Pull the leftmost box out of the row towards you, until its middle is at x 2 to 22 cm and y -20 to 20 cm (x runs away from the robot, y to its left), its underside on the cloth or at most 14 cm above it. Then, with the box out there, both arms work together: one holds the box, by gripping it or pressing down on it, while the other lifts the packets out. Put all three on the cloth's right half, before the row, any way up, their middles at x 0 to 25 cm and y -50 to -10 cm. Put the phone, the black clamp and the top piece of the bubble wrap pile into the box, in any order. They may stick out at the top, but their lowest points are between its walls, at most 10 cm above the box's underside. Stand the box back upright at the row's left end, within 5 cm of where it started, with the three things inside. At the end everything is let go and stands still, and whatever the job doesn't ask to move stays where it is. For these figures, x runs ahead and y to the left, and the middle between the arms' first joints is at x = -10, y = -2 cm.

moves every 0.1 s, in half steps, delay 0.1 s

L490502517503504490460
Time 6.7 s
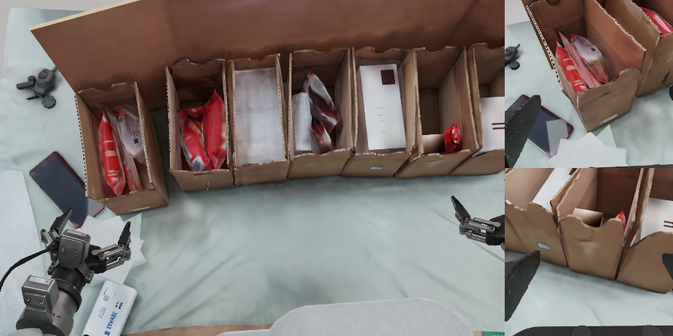C575 R598763313474558577595501531101e597725166 L435763300516560579598501480100e448717153

L480502536506508480460
L460506554507510475460e412532556
L455506564505510470469e397528568
L451510568499510468481
L453508570493512467491
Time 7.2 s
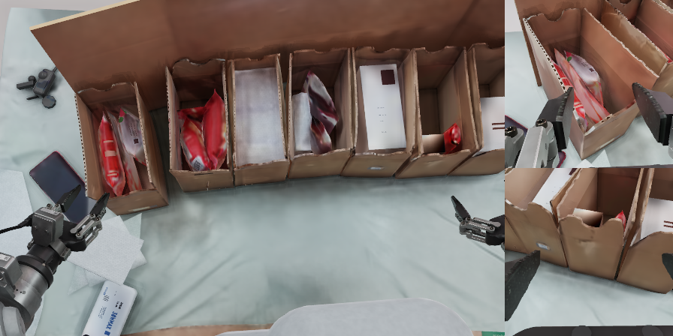C575 R598763313474558577595501531101e597725166 L430763311535551579594481471046e431722165

L453506568487510471500e384492593
L457502566480508474500e382468593
L465506553472508479500
L469502545468506483500
L476498540467504489500e385378585
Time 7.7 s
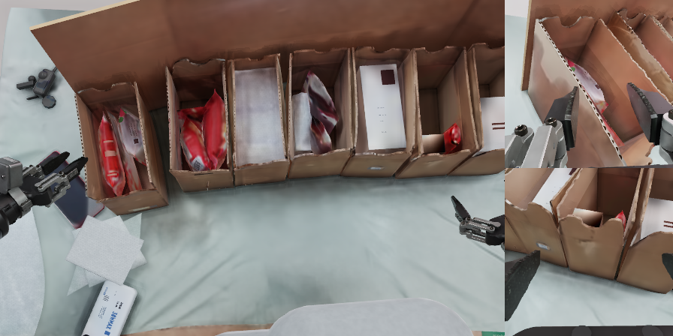C575 R598763313474558577595501531101e597725166 L421763326554551566582453469041e405717188

L479500532465506492500e386336593
L482512514460506498500
L481514510458504500500
L487508509460504500500e461328625
L481510506459502504500
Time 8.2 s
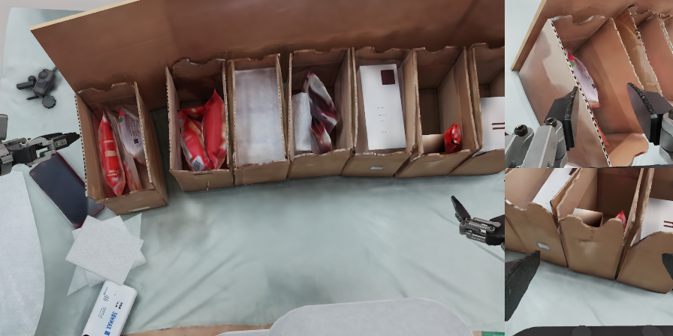C575 R598763313474558577595501531101e597725166 L418760334561564546577438484041e383681213

L490516497461500508500
L487512491463498512500e534354628
L494508481466496521500e542368599
L497512472471492529500
L514512457481490530500
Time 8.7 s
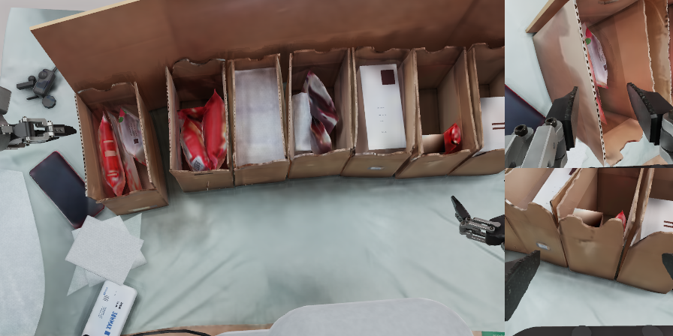C575 R598763313474558577595501531101e597725166 L417762334552582525583445506041e387645241

L525508450491490531500e542410506
L533506447499492530500e552402507
L528512438501492534500
L528514442503492526500
L531508451504494520500
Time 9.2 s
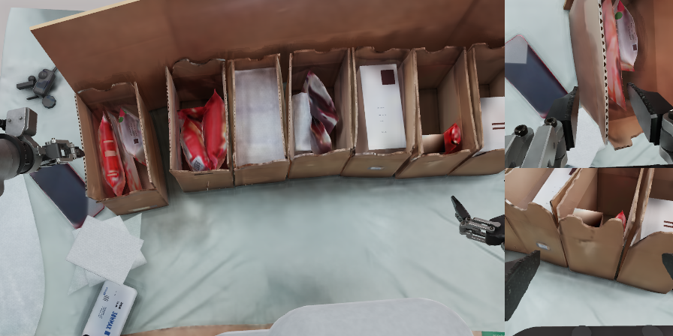C575 R598763313474558577595501531101e597725166 L420765323523594526594472517041e396626243

L522506464502496516500e518474498
L519504474503498512500
L510502485501500506500
L509502491
hold
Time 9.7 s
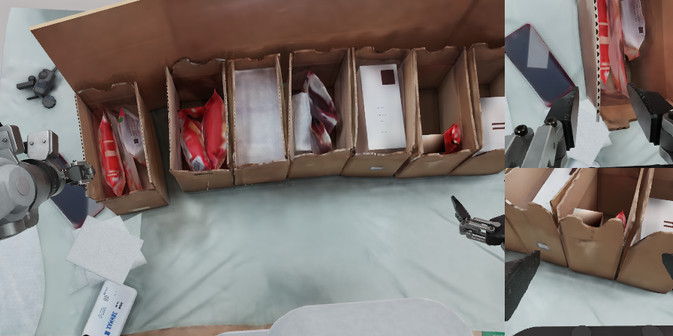C575 R598763313474558577595501531101e597725166 L424766317511595529596482520041e399622242

hold
L502516502500500504500
L504532504497500506500
L510558505495500508500
L507572511497500514500
L511578509497500514500
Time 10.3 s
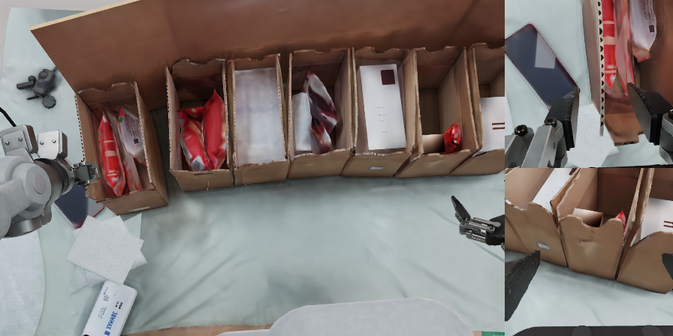C575 R598763313474558577595501531101e597725166 L424774319505596528597489520041e398626249

L513574507495500512500e493560568
L507562507495500510500e498552556
L507550507497500508500
L504536504
L504524502500500504500
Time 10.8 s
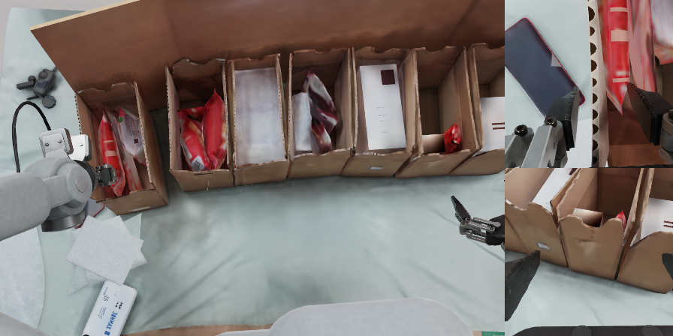C575 R598763313474558577595501531101e597725166 L426789321496597526598499520041e398638264

L498512502500500502460
L500506500500500500460
L498502500500500500472
L500502500500500500492
L500502500500500500495
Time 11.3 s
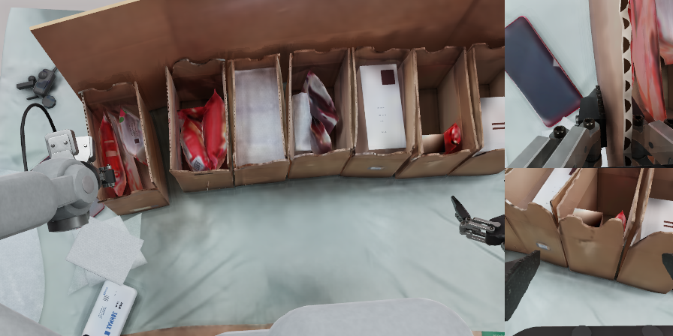C575 R598763313474558577595501531101e597724166 L426791321495597526598500520005e399639266

L500502500500500500495
L500500500500500500495
hold
L500476498
L500452496
R498496498496490496460e558466500 L497432486
R494492497495480493460e590454507 L494426477
R497494494491472487460 L489442451502506500495
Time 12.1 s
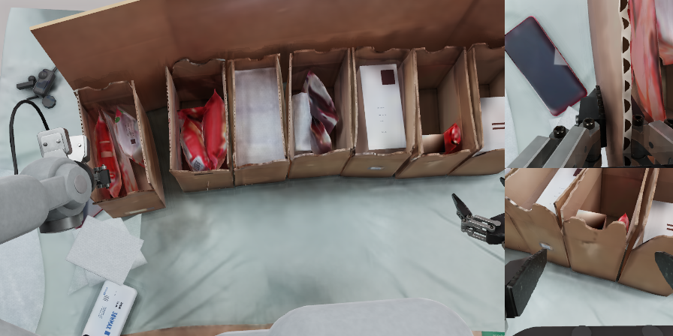C575 R597762313471559576593500536082e603721167 L425782318495597525598500520005e398633259

R497492492489468487460 L482458434502514500495e485468404
R497490494489468487461 L483480410500524498495e493468407
R494490495489468487473e602442546 L485490406500532498495
R490488497489466487489e601434552 L484496400498536500495
R488490495489464487500 L481496404500536502495
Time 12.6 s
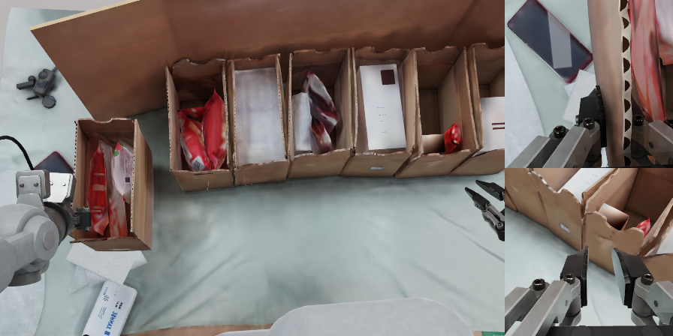C575 R594759312458569559579495561022e627710176 L422775299501597526600499497005e398623241

R486488499491466487500 L492498415500536502495
R484488500491468487500 L505500426498536500495
R480486500491466487500e571440577 L525500448498536500495e512484497
R478486502491466487500e568434583 L536498463500536500495e508492501
R472488503489466487500 L560496486502538498495
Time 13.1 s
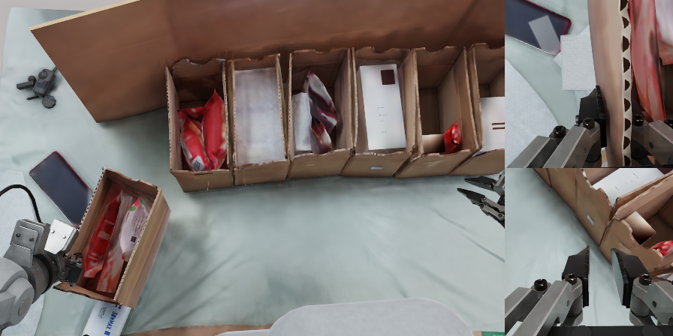C575 R589755311451578539555493583022e647697194 L423775281509597524593500463005e404615239

R465488505491466489500 L568498499500538498495
R457484508493464489500 L587498515500540498495
R449482511493464489500 L596498526500540500495
R439484512493464491500 L605498533500542498495
R432486513493464491500 L607498535500542498495
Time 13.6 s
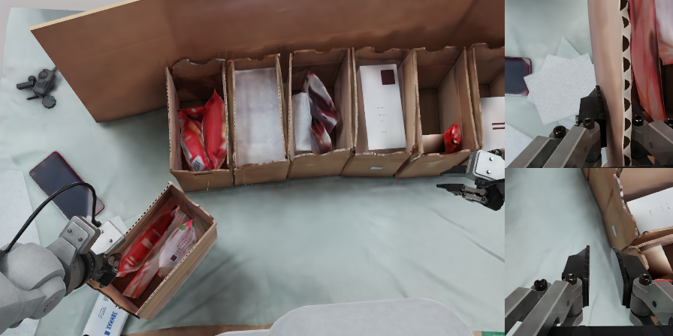C575 R577752312450585516525496597022e658684221 L442775282516597518574500433005e403618245

R427492511495464489500 L607498535502542498495e480546544
R423496510497464490500 L609498535502542496495e485548553
R420506500497464492500 L609498535500536496495
R420514496499464490500 L605500539500534498495
R415522488501464490500 L603506540502522498495
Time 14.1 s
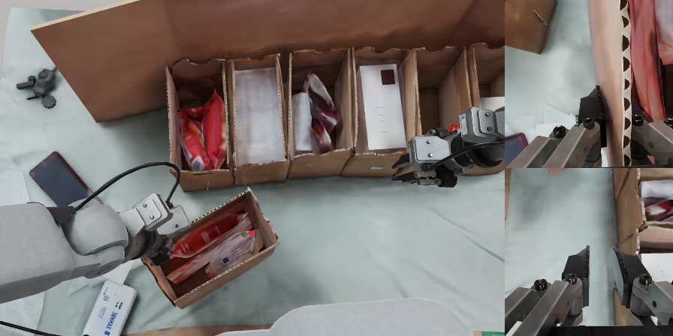C575 R557750314455589497492499600022e656666255 L467775291522597511547500412005e402628259

R411526487503462492500 L600510542502508498495e539538596
R410532479503462492500 L579524536500488498495
R408538477505464492500 L561536534500474498495
R404542470507464493500 L534550519500480500495
R405546468507464493500 L521558506500492498495
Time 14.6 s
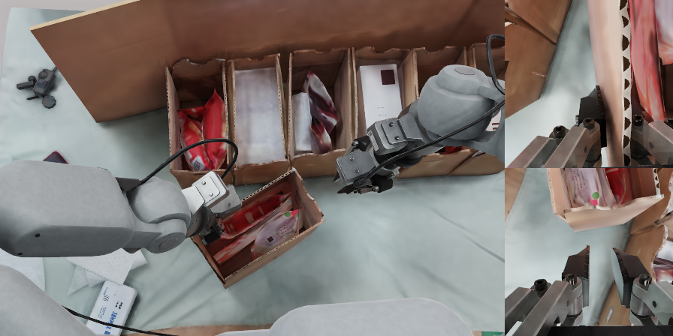C575 R534758310464593487460497592022e639656286 L485781300522597514552500414005e410638280

R418540474507470495500 L506550499
R430536479507474495500e409488571 L502538500
R449528485504480496500e423484551 L502522504
R463520486502486496500 L502512502
R484510498502494498500 L504506500
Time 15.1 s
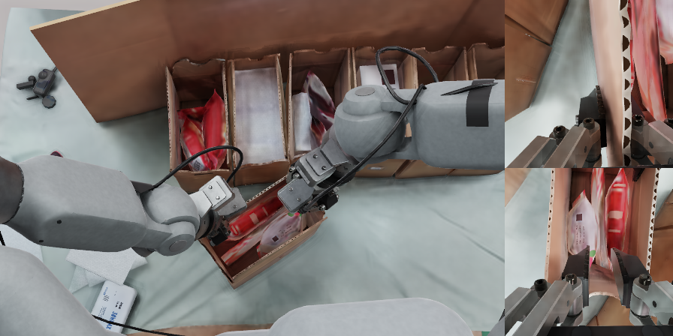C575 R516767303472595485439495579022e618654305 L487790300522597514554500416005e412646288

R494504499 L504502502
L502502500
L502502500
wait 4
R494516497
R490532497
R485556488
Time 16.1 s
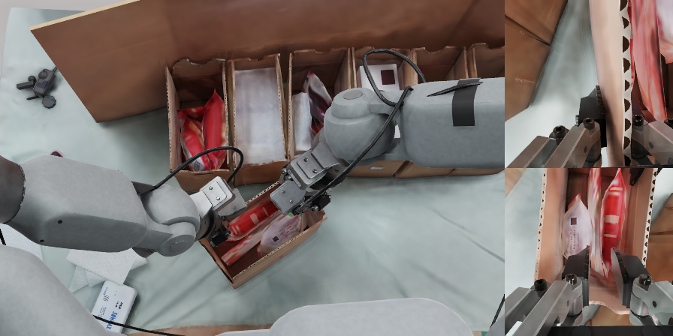C575 R513769303472595485438494578022e614655307 L487791300522597514554500416005e413647288

R481570488
R481574484e455534528
R483570488e455530526
R487558489
R489550489
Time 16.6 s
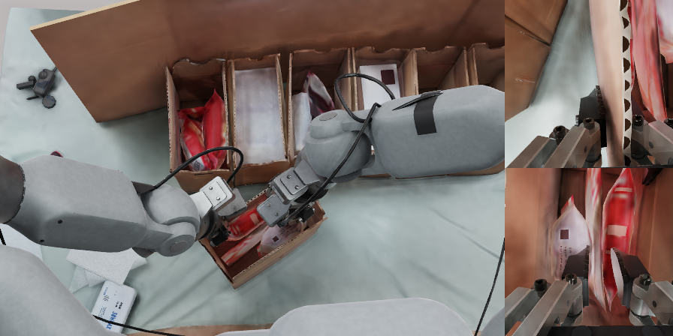C575 R508785301472595485438494578022e606663313 L487791300522597514554500416005e413647288

R491534493
R494524495
R498512500500500498478
R500506498500500498478e485490505
R500502498500500500488e490488503
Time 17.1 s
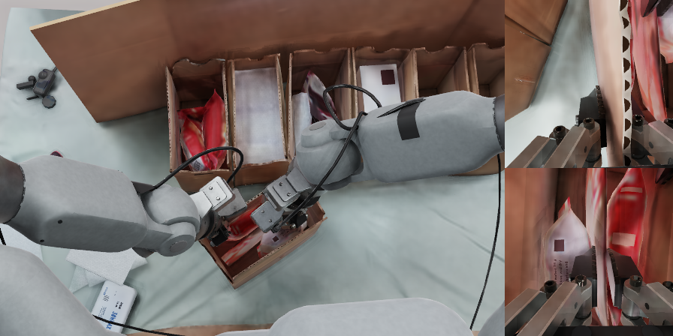C575 R506792300473595485438495578007e602667315 L487791300522597514554500416005e413647288

hold
hold
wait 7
R500464500
R500428498
R496392502
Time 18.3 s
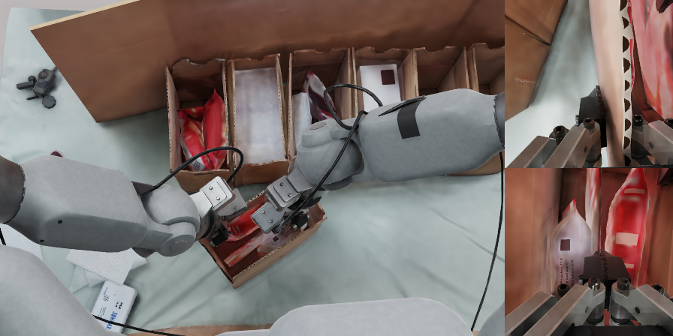C575 R507788299473595484438495578000e602663314 L487791300522597514554500416005e413647288

R496380498
R496374500
R496376498504498502500e522412462
R498376498e520410456
R502376498504496502500
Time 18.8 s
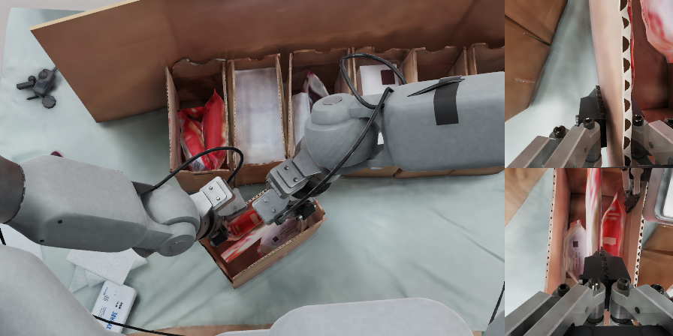C575 R507759298473595484438495578000e609645307 L487791300522597514554500416005e413647288

R525384488500488502500
R546392478496480502500
R574432479496476502500
R594466485498474504500e581500438
R605512490495478508500
